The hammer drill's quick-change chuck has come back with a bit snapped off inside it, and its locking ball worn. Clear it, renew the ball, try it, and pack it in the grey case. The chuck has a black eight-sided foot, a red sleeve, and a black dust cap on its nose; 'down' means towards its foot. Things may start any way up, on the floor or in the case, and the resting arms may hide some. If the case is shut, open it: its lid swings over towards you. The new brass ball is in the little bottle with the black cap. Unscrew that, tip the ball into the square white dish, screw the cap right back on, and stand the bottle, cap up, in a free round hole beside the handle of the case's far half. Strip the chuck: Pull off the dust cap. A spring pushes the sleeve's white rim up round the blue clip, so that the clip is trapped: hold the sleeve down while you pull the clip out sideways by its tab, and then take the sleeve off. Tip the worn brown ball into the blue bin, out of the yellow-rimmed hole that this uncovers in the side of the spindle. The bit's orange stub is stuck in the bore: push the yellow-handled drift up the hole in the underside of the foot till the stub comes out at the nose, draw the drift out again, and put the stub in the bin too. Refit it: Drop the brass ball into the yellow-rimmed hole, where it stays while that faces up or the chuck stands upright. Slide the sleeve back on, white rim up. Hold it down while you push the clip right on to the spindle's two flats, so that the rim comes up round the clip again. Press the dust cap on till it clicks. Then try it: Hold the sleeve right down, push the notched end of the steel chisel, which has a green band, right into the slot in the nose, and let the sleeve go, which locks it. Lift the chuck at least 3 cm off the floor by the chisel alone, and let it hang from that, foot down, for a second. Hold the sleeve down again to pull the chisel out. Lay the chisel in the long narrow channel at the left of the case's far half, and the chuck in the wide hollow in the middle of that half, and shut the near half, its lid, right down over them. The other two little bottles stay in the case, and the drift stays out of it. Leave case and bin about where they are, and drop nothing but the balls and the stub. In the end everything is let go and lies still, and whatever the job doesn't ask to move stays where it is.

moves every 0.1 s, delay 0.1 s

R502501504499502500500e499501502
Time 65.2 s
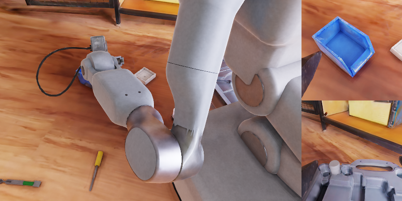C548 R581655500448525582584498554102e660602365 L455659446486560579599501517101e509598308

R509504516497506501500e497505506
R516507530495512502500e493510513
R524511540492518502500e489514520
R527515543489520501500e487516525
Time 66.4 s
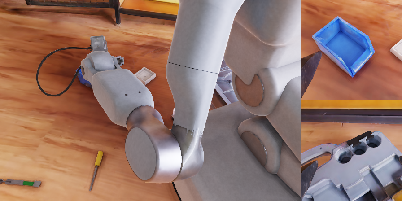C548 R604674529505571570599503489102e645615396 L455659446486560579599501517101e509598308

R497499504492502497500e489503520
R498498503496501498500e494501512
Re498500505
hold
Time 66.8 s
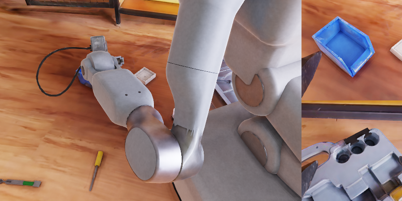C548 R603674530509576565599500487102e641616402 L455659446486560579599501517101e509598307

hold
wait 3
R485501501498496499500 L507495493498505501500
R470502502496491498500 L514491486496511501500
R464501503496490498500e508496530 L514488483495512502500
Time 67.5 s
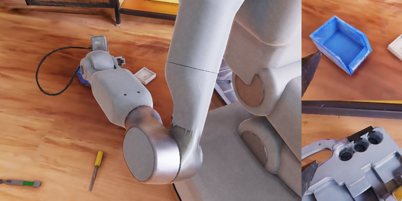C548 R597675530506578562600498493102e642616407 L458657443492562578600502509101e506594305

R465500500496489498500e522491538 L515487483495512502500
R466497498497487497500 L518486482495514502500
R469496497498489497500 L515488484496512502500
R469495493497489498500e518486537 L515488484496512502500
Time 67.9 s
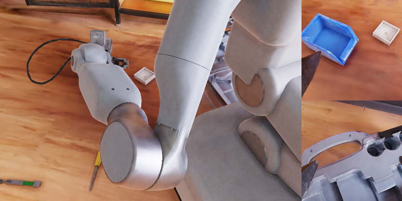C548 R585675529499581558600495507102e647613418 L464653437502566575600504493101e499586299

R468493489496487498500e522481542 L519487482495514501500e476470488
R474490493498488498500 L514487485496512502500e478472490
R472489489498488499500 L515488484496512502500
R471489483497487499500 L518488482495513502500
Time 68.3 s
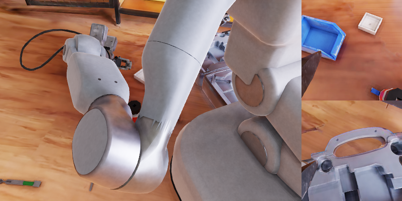C548 R572673523491585552596495526102e653606433 L471648429516572568596505473101e490575295

R475488485499488499500 L515488485495512502500
R475487485499488500500 L515488485495512502500
R473488480497487500500e508478531 L516488482495513502500
R475487483498489500500 L515489484496512502500
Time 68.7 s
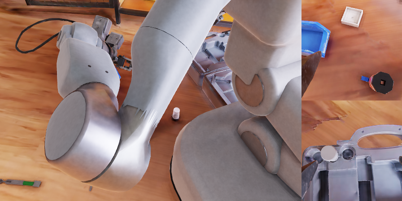C548 R563669517484587547591495540102e657600442 L477644423524576560591504458101e485567293

R475486483500489501500 L515488485496512502500
R475488480499488501500e503479525 L516488484496513502500
R477489481498488501500e502478526 L514489486496511502500
R487491491500493500500 L509494491497506501500
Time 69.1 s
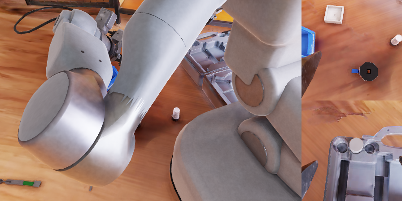C548 R553665509476588541584497555102e658593452 L484640416532580550582503443101e480560292

R490494491500495501500 L507494493498506501500
R489495488500494501500e501485515 L507494492498507501500
R488494489500494501500e501481519 L507494493498506501500
R491494493500495500500 L506496494498505501500
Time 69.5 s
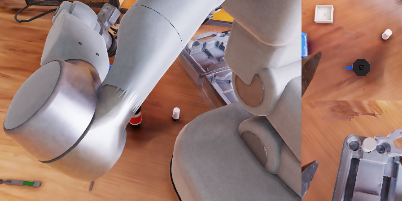C548 R548662504472588538578498562102e658587458 L487637412536582544576501435101e478556293

R492495493500496501500 L505496495499504501500
R493496494500497501500e500486513 L504496496499503501500
R494497494499497501500e499482516 L504497496499503500500
R494496496500496500500 L504497496499503500500
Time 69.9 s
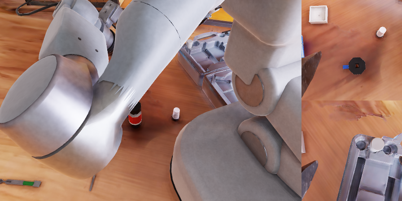C548 R546661502470588536576499565102e658583462 L489636411537583541573501432101e477555293

R494496495500497500500 L504497497499503501500
R494497495e498486512 L503498498
R495498496e499486511 L502499499
R499498500 Le497495501
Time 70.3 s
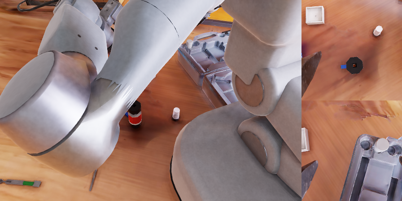C548 R544660501469588535574499568102e657579466 L490635409538584539571501430101e476554293

Le497496501
hold
hold
hold
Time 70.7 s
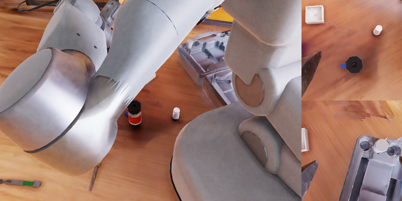C548 R544660500469588535574499568102e657578467 L490635409538584539571501430101e475552294

hold
L507512502500507499460
L514526504501513498460
L511526501500510498460
L511527500499510498478
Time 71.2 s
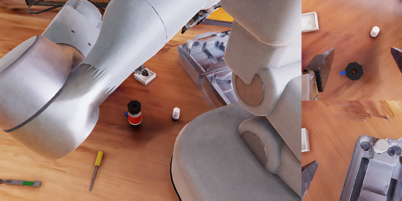C548 R544660500469588535574499568102e657578467 L494640411543583536563501422066e469551299

L513531503500513498490
L510527501499511498500
L510528500498510499500
L513531503500513499500
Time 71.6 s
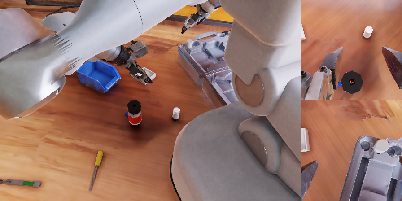C548 R544660500469588535574499568102e657578467 L500652412552581527547500412051e458551311

L510526501500511498500
L510526504500510498500
L512530507500512498500
L512524507500510498500
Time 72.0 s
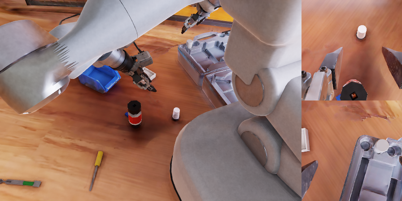C548 R544660500469588535574499568102e657578467 L506664412558580516529498404051e458562320

L510525508501510498500
L513530506501512498500
L512526505500509498500
L511525505500510498500
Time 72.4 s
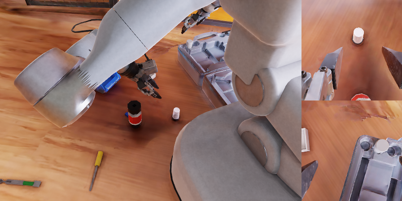C548 R544660500469588535574499568102e657578467 L511673414562578508515499401051e462576326

L512530505500513499500
L513526505500510498500e504519526
L512525505500510498500e502515528
L510527504500511499500
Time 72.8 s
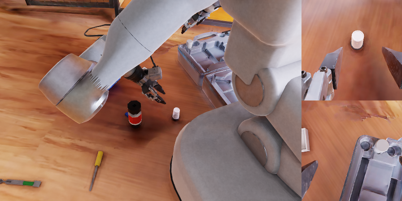C548 R544660500469588535574499568102e657578467 L516683415564577499499500400051e465586335

L512525504500510499500
L505515502500506499500
L504512502499505499500e498502517
L505514501499505500500e497501519
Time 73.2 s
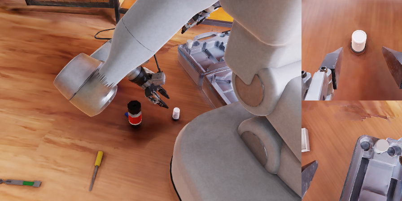C548 R544660500469588535574499568102e657578467 L520690416565576491486500401051e468592344

L507513502500505500500
L505511501500504500500
L503509501500503499500
L502508501500503499500e497499513
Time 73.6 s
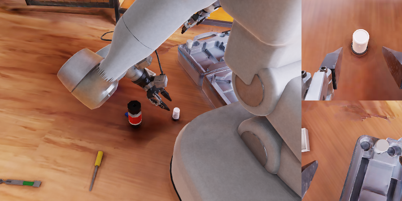C548 R544660500469588535574499568102e657578467 L522695417565575487480501402051e468593350

L502509500499503500500e495497514
L502508500500504500500
L503508501500503500500
L502505501
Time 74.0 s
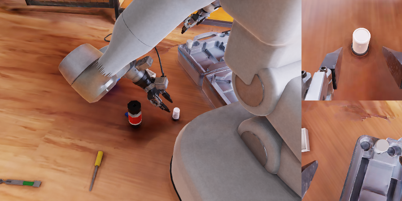C548 R544660500469588535574499568102e657578467 L523698417565574484475501403051e467593354

L500502500
hold
hold
L505508498
L509513497
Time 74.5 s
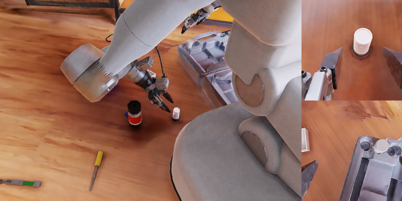C548 R544660500469588535574499568102e657578467 L523699417564575484475501403051e468594355

L513513496
L510511495500500501500
L508509496e499500502
L508506497e499499503
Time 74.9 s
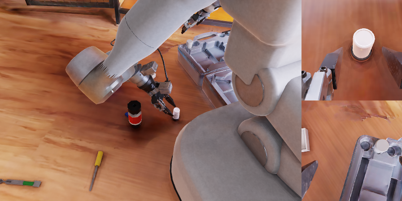C548 R544660500469588535574499568102e657578467 L527703416564575484475501403051e470595355

L505505498
L504506499
L506506499
L506506498
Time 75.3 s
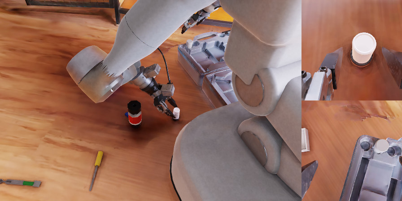C548 R544660500469588535574499568102e657578467 L529705415564575484474501403051e470596356

L503504498
L502502499
hold
hold
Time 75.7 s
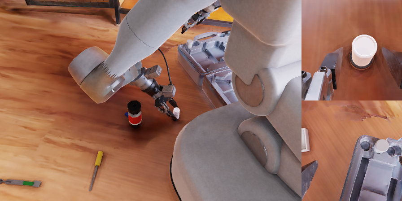C548 R544660500469588535574499568102e657578467 L530707415564575484474501403051e471596356

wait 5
R500500500500499500460 L500500500500500500460
R500500500500499500460 L500500500500500500460
R501500501501500500460 L500500500500500500461
R500500501500500500477 L500500500500500500477
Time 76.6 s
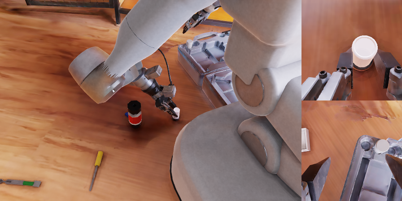C548 R544660500468588535573500568068e657578467 L530707415564575484475501403025e471596356

R501501500500500500489 L500500500500500500477
L500500500500500500477
hold
hold
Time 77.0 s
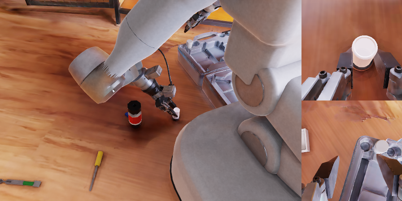C548 R544660501468588535573500568051e658577467 L530707415564575484475501403025e470596356

hold
R498501497496501502500 L500485502502501501490
R496502495492502504500 L499471504504502502490
R497501499492502504500e501486509 L499465506505502502490
R497502499490503504500e501481512 L501476512510505504490
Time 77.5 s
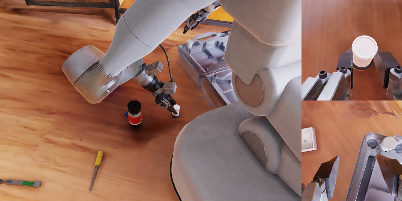C548 R543661498465589528574508567051e658577467 L529700416562577485473503404025e468593353

R496502499488503505500 L501486517514507506490
R496502499488503505500 L502490519515508507490
R497502499488503505500 L500491518516508507490
R495502498487504506500e500486508 L501490518516508506490
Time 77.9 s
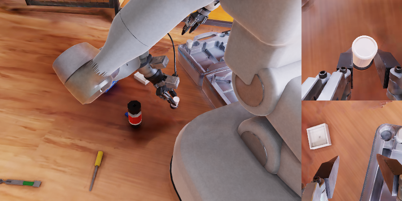C548 R540662495458590514575525561051e659572470 L529696423553585496463518409025e465590350

R496503498487504506500e499484510 L501491516515508507490
R498503500488503505500 L501491517515508507490
R497504498488503505500 L502491517515508507490
R496504498487504505500 L500492517515508507490
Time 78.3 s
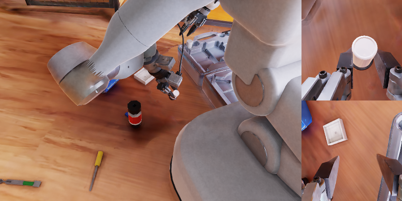C548 R537662493449586496574546550051e658568472 L528693432542590513449535421025e464588347

R495504496487504505500e494491507 L502491517515508507490
R494503497487503506500e493489509 L500492516515507507490
R496504498488502505500 L502491516516508507490
R496504498487503505500 L500492515515508507490
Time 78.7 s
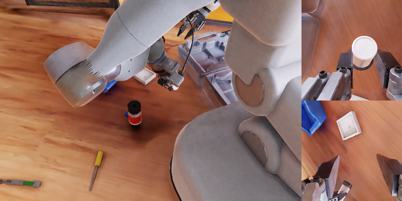C548 R535663490441579482571561536051e657567473 L527690440534589530436545437025e463587345

R494504495487503505500 L502492515515508507490
R494504496487504505500e489496506 L500493516515507508490
R494503496487504506500e484485513 L501493515514507507490
R500505500494501502500 L500493516514508507490
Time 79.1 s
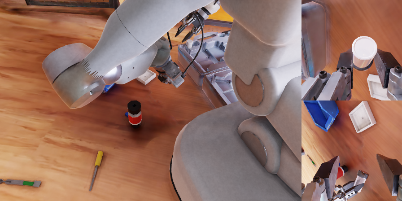C548 R532663487434569471566572520051e654568474 L527688447529585544426549454025e463586343

R503505504 L499493516515508507490
R500500502 L499494515515507507490e503501495
Re493487508 L497496514514507508490e503502495
Re492483510 L498496516514507508490
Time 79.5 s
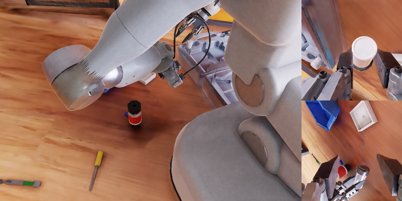C548 R532664487433568470566573518051e652565477 L526685455526576560416548474025e463586342

L499495518515507507490
L499496516515507507490
L497496516514507508490
R498499501e492488507 L498496516514507508490
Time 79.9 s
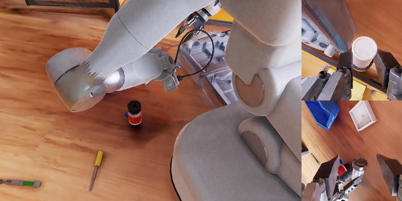C548 R532665487433568470566573518051e649560479 L526682463525562574409541497025e464587343

Re491485508 L497495518515507507490
L497496518514507507490
L495497518514507508490
L496496517514506508490
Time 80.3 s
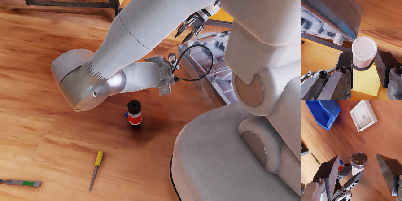C548 R532665487433568470566573518051e647557481 L526679470528548583406531513025e465589345

Re493490505 L496498514511505507490
Re491488506 L497499511509504505490
R502501500 L496499508505502502490
L497500505503501502490
